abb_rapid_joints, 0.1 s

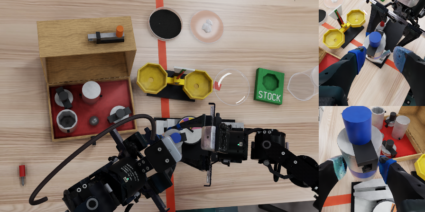R joints 24 36 -64 77 17 35 14, 232 28 124, 12 92 -39, 99 -12 2, 40. L joints 19 -46 13 125 -34 -24 32, 210 55 204, 43 -70 -57, -85 -53 1, 37. Camera 152 207 873, 20 -20 -96, -4 -98 20
T_ROB_R: MoveAbsJ [24.0,36.0,-64.3,76.6,16.8,34.7,13.7], vmax, fine, tool0;
T_ROB_R: g_MoveTo 39.8;
T_ROB_L: MoveAbsJ [19.1,-45.6,13.5,125.4,-34.2,-24.1,31.9], vmax, fine, tool0;
T_ROB_L: g_MoveTo 37.0;

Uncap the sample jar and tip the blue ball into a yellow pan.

T_ROB_R: g_MoveTo 0.0;
T_ROB_L: MoveAbsJ [12.4,-40.5,19.1,120.3,-31.3,-23.9,33.8], vmax, fine, tool0;
T_ROB_L: g_MoveTo 36.1;
